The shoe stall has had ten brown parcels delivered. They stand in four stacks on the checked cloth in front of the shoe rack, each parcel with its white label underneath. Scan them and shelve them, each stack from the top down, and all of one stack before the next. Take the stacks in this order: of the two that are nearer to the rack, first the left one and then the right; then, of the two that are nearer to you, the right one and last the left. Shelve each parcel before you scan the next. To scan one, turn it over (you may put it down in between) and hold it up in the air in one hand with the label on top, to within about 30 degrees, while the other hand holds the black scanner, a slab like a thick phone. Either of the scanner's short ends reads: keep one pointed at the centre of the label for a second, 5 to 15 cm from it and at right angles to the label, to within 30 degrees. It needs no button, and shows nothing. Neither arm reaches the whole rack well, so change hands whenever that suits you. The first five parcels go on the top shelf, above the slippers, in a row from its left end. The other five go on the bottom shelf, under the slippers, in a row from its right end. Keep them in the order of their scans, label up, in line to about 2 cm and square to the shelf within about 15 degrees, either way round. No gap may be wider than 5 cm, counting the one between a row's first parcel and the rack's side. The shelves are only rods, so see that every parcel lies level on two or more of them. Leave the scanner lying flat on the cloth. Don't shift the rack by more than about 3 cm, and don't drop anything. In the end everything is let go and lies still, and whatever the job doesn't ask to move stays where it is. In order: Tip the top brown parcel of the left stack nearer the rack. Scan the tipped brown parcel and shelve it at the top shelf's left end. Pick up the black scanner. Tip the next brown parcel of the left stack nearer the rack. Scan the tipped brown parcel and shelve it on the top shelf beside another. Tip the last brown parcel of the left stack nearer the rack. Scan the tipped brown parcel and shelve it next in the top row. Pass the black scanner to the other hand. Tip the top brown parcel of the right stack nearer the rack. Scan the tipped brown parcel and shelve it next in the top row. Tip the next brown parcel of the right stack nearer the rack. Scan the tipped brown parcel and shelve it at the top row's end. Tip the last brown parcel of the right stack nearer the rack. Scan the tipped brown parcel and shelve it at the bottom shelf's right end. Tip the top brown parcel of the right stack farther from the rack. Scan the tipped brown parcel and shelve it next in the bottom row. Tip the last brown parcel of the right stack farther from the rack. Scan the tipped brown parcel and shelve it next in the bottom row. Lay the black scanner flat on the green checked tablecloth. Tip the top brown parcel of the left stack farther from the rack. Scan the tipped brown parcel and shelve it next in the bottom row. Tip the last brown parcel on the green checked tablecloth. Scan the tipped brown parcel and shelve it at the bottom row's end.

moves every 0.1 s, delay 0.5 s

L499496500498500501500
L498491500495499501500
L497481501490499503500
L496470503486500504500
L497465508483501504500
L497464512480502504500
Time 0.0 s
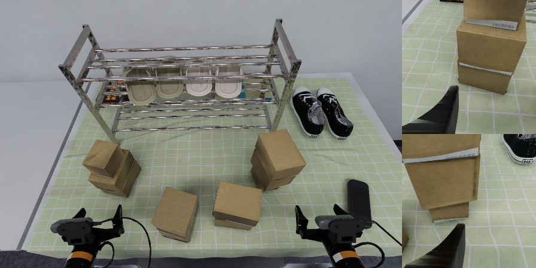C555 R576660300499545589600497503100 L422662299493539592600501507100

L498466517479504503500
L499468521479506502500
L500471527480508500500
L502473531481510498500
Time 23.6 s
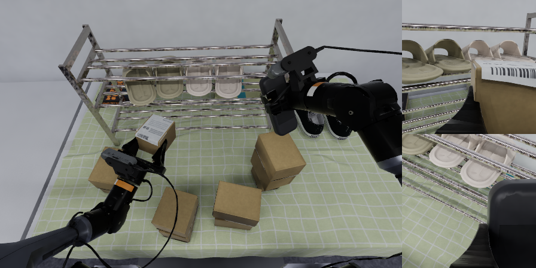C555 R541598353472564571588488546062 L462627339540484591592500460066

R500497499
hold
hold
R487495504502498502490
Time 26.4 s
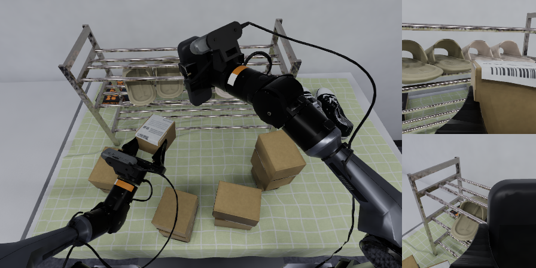C555 R489576357436524573575502566062 L462627339540485591592500460066

R477494491502496506490
R477493491502496506490
R479494491501496506490
R482496493501497504490
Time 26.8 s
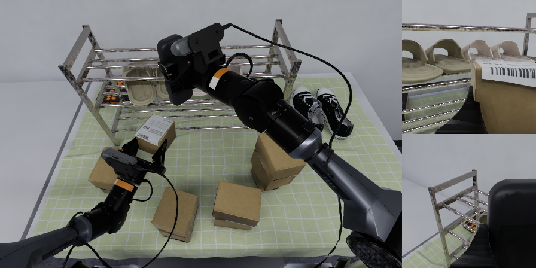C555 R478573353430516569571506570062 L462627339540485591592500460066

R487497496501498503490
R490498497501498503490
R491498497501498503490
R491498497501498503490
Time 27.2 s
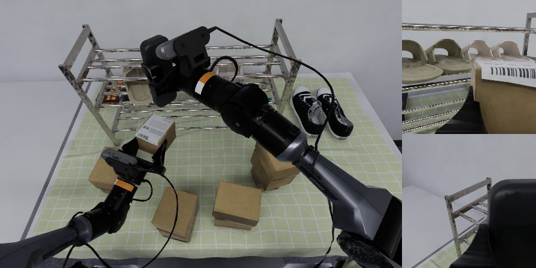C555 R471571351426511566567508574062 L462627339540485591592500460066

R490498496501498502490
R490498496501498502490
R492498497
R495499498
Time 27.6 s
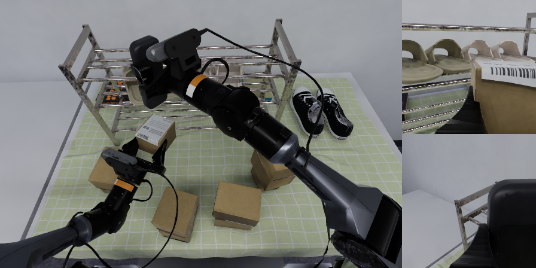C555 R468570349424508565565510575062 L462627339540485591592500460066

R497500500
hold
hold
hold
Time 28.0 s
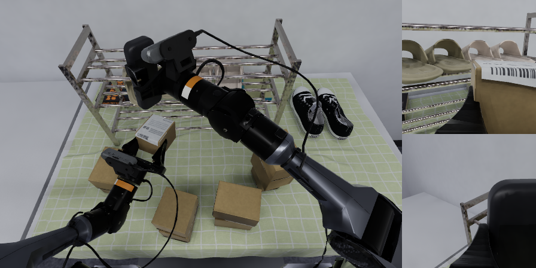C555 R465570348423506563564511576062 L462627339540485591592500460066

hold
hold
hold
hold
hold
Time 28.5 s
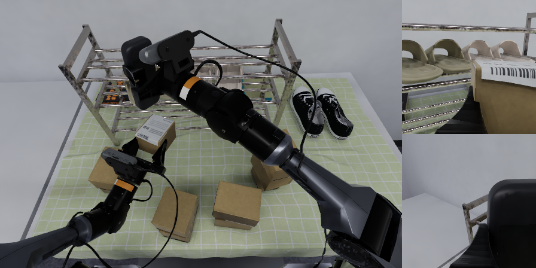C555 R465569348423506563563511577062 L462627339540485591592500460066

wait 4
R507498498501501500490 L495496505500499499490
R513496496 L491492510501497499490
R524495493502502499490 L483485517502494499490
R532491489502503499490 L478480521502493498490
R534490490503503499490 L477480521502493498490
R537491490503504499490 L476479520502492498490
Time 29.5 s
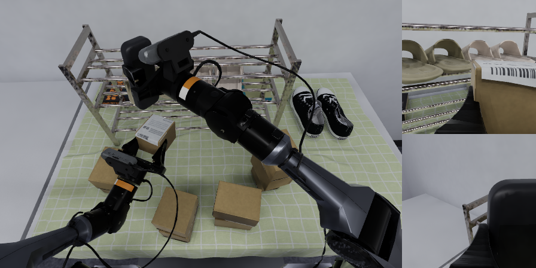C555 R465570348423505563563511577062 L462627339539484591592500460066

R538494490503504499490 L474478520502492499490
R539497489503504499490 L471476520502491499490
R539499488503504498490 L469475518502491499490
R539501488503504498490 L469475516502491499490
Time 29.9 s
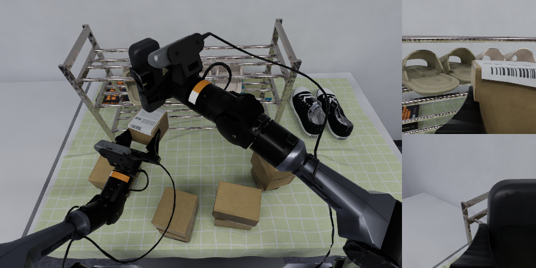C555 R472568344424505564565509576062 L455621346531481593595500468066

R538503487504504498490 L468475515502492499490
R536505487504504498490 L467475513502492499490
R534506486503504498490 L467475511502492499490
R533507487503504497490 L467475510502491499490
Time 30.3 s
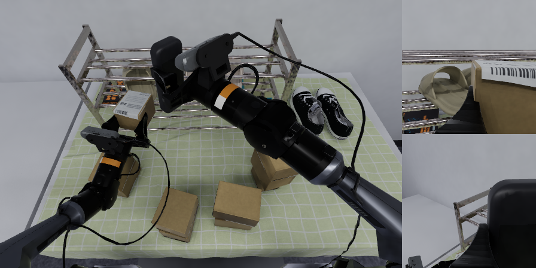C555 R484566340426504567567506574062 L446613353521478595598500478066

R529507489502503498490 L468476514502492499490
R524507492502503499490 L469477519502492499490
R516506495 L477485517501494499490
R509505498 L486498527499497499490
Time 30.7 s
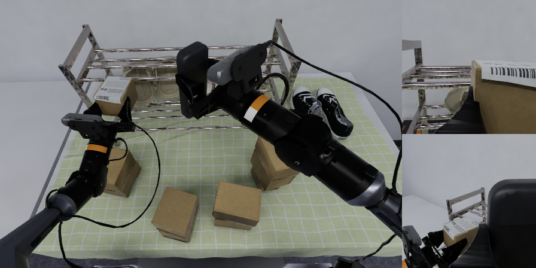C555 R495566334429502570570502571062 L435605358511475596599500489066

R504504500 L492507536
R503503501 L495509535498499499490
R503503502 L497510534
R503503502 L498509531
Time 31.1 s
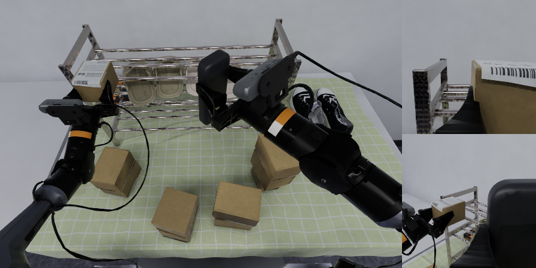C555 R503567330431501572572499569062 L425595363502471596600500498066

R503503501 L498508528
R502503501 L498507524
R501502501 L499508519
L499509515
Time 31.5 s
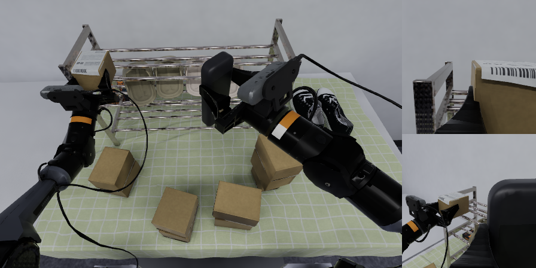C555 R503567330431501572572499569062 L423596373501472596600500499066

L500509512
L500508510
L500506509
L501504507
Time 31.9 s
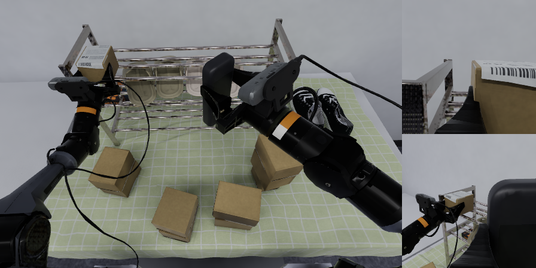C555 R504568330431501572572499569062 L423598381500473596600500500066

L501506506
L501509505
L501508504
L501507503
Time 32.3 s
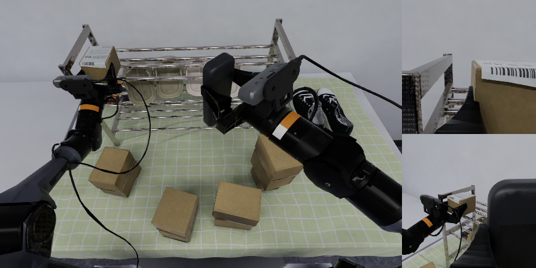C555 R504568331431501573573499569062 L422600385500474597600500500066

L501508503
L501507503
L501507502
L501507502
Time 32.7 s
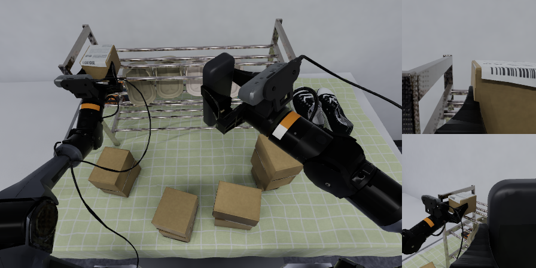C555 R504568331431501573573499569062 L422600386500472596600500500066

L501506502
L501505501
L501505501
L501505501
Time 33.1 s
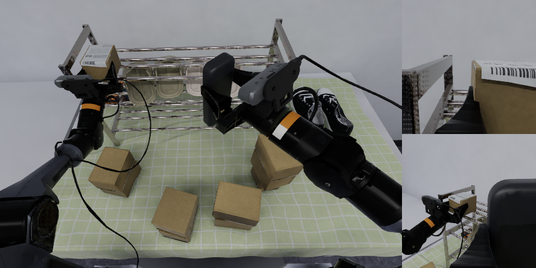C555 R504568331431501573573499569062 L422601386500472596600500500066

L501504501
L501504501
L501504501
L501503501
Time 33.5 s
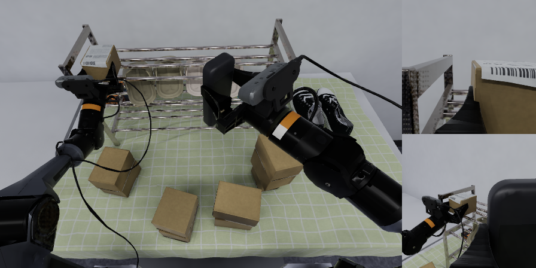C555 R504568331431501573573499569062 L422601386499472596600500500066

L501503500
L501503500
L501503500
L501503500
L501502500
L500502500
L500502500
L500502500
L500502500
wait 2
L500501500500501500514
L500501500500501500514
L500500500500500500510
L499493500
L498488498504499501500
L499488498504500501500
L499489499504500501500
L499489499503500501500
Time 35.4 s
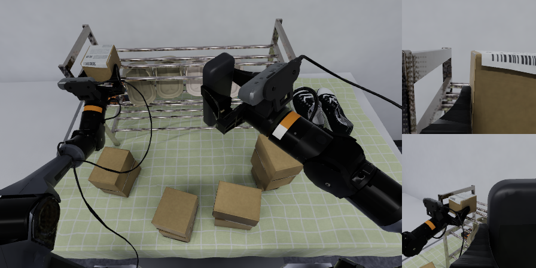C555 R504568331431501573573499569062 L423605387500475597600499500079

L498491498
L498495499
L499497499
L499497499
L499497499
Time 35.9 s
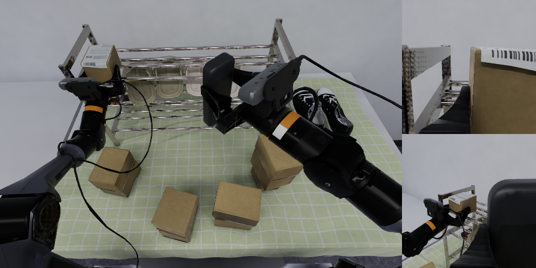C555 R504568331431501573573499569062 L423604387500474597600499499079

L499498499
hold
hold
hold
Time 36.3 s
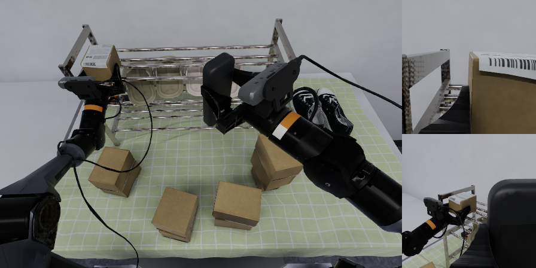C555 R504568331431501573573499569062 L423603387501473596600499499079

hold
L500501497
L500501494
L501500484498500500500
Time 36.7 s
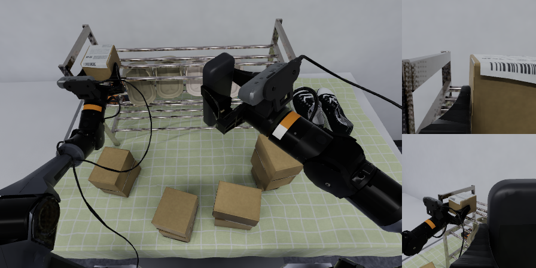C555 R504568331431501573573499569062 L423602386501473596600500499079

L501500475496499500500
L501498467494499500500
L500499462492499500500
L499503474493500500500
L497512479489499500500
L496519481484498501500
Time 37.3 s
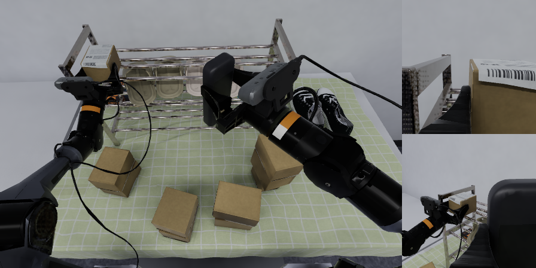C555 R504568331431501573573499569062 L423600382501472596600500499079

L494531482478496501500
L492539484475496503500
L492545484473496503520
L492548482472496502520
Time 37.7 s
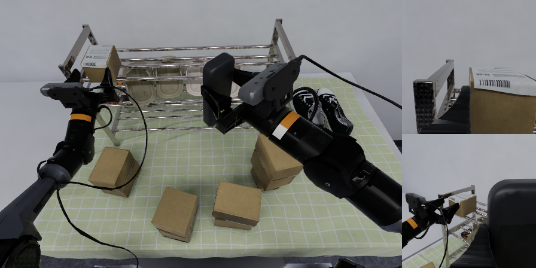C555 R504568331431501573573499569062 L422596371500475597600501500079

L495549477472497503510
L496548473472498502500
L498547470473499502500
L499546467473500501500
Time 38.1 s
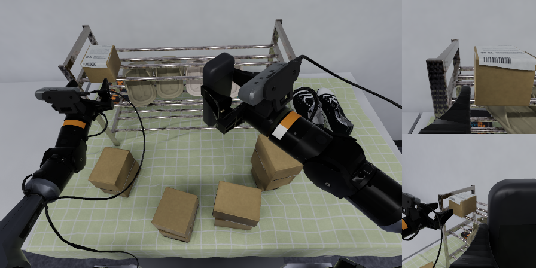C555 R504568331431501573573499569062 L420603365497497600600505503089

L500536476480500500500
L501535477480501500500
L501537476478501499500
L499539476474501499500
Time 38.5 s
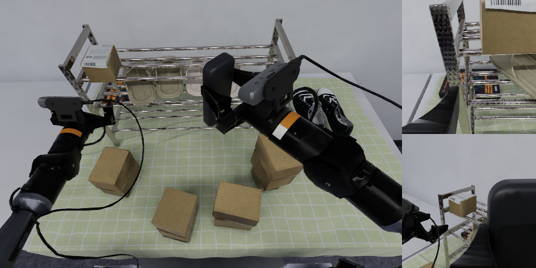C555 R504568331431501573573499569062 L419614356494524597599511503099

L498538478473502499500
L499533481474502499500
L500532483473503498500
L501532481472503497500
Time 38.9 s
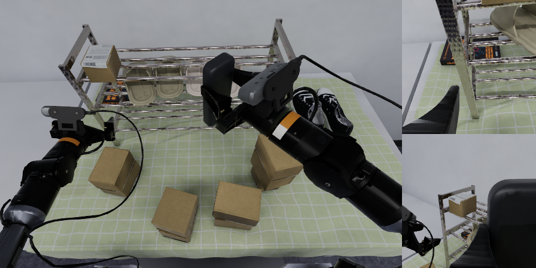C555 R504568331431501573573499569062 L418623348494543590599513501099

L501531479472504496500
L503527477473505495500
L505523477476505495500
L506519481480504496500
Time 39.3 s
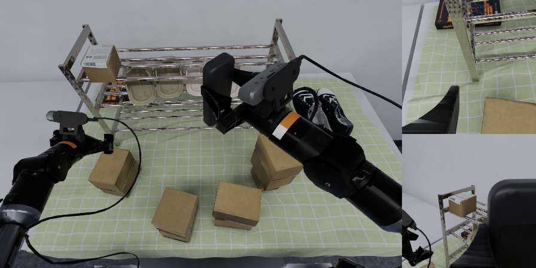C555 R504568331431501573573499569062 L417631342495565576599514495099

L506516483483503496500
L505513485486503496500
L505512486487503496500
L506511487488503496500
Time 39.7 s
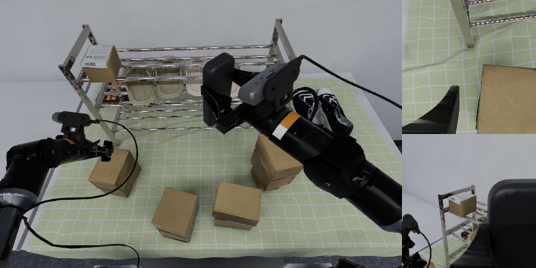C555 R504568331431501573573499569062 L416637336499583556599509488099

L506510489489503496500
L505509489489502496500
L505509488489503496500
L505508490491502496500
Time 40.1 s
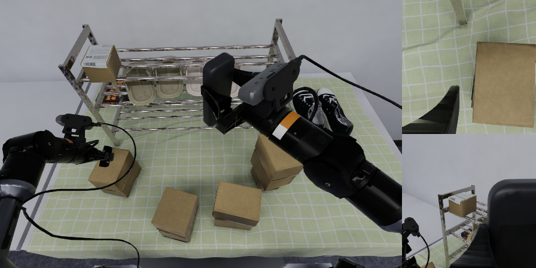C555 R504568331431501573573499569062 L417639331502589545599506484099

L505508493493502496500
L505507495495501497500
L504507496495501497500
L504507497496500498500
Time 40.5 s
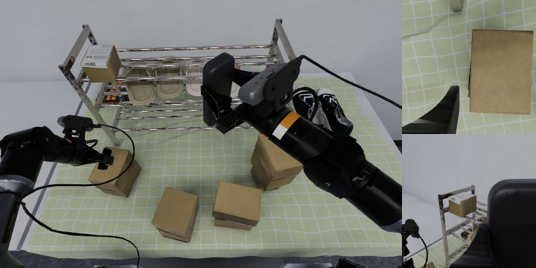C555 R504568331431501573573499569062 L417640329504593538598503482099

L504507497496500498500
L504505497497500498500
L503504498497500498500
L502503498
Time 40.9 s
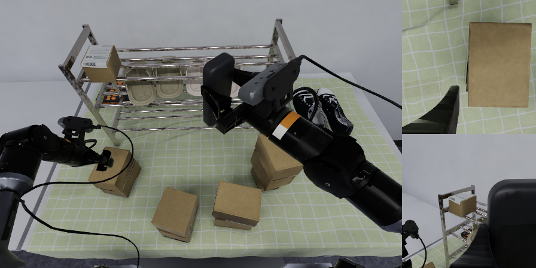C555 R504568331431501573573499569062 L417640328506593535598501481099

hold
hold
hold
L500505502498500501500
